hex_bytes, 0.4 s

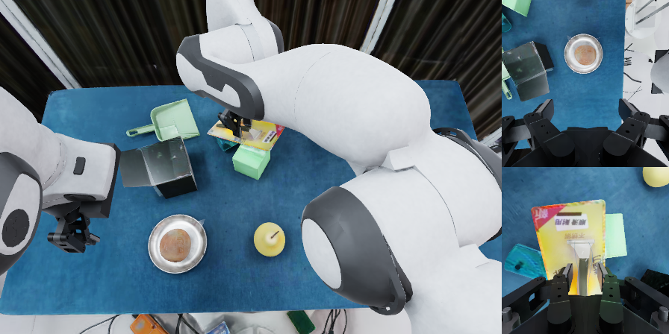R -34 758 421, 4 96 -29, -56 -22 -80, 34. L -256 552 153, 1 100 -1, -3 -1 -100, 85. Camera 851, -2 92 38, 100 2 0

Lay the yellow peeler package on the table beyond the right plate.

7FE7FB7F48067EF7FDFFF800800800800800800003
